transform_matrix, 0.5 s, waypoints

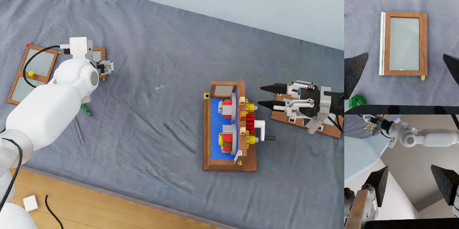R 533 -28 342, -11 98 -16, -85 -1 52, 55. L 611 452 47, 47 17 -87, 34 -94 0, 90. Camera 85 59 1417, 31 9 -95, 27 -96 0
right matrix: -0.510 -0.854 -0.107 0.533 -0.193 -0.007 0.981 -0.028 -0.838 0.521 -0.161 0.342; gripper: 0.055
left matrix: 0.818 0.335 0.468 0.611 0.291 -0.942 0.166 0.452 0.496 0.000 -0.868 0.047; gripper: 0.090

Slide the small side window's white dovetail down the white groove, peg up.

right matrix: -0.510 -0.853 -0.107 0.533 -0.194 -0.007 0.981 -0.028 -0.838 0.521 -0.162 0.342
left matrix: 0.818 0.337 0.466 0.627 0.291 -0.941 0.171 0.461 0.497 -0.004 -0.868 0.013
